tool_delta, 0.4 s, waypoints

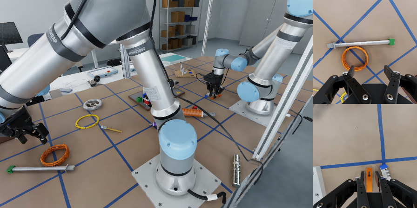R 402 554 966, 0 100 0, -56 0 83, 32. L -514 477 455, 0 100 6, -100 0 4, 84. Camera 579, -1 54 84, 100 1 0

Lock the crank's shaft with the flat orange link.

R500500513500500500499 L500500500500500500501
